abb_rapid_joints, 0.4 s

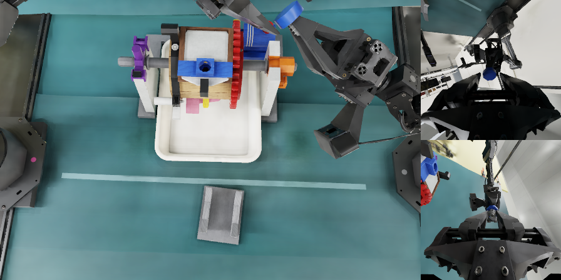R joints -9 -23 54 16 -55 -131, 107 -103 375, 37 85 36, -53 -12 84, 19. L joints 30 24 -40 -57 78 -96, 122 -84 388, -54 -71 -45, 66 -69 30, 51. Camera -176 0 785, 30 2 -95, 3 -100 -1
T_ROB_R: MoveAbsJ [-8.9,-23.2,54.4,15.8,-55.2,-131.5], vmax, fine, tool0;
T_ROB_R: g_MoveTo 19.4;
T_ROB_L: MoveAbsJ [29.8,24.5,-40.4,-57.2,77.7,-95.6], vmax, fine, tool0;
T_ROB_L: g_MoveTo 51.2;

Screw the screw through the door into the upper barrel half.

T_ROB_R: MoveAbsJ [-8.9,-23.1,54.4,15.8,-55.1,-131.5], vmax, fine, tool0;
T_ROB_R: g_MoveTo 5.8;
T_ROB_L: MoveAbsJ [29.6,24.4,-39.9,-57.2,77.4,-95.4], vmax, fine, tool0;
T_ROB_L: g_MoveTo 22.3;
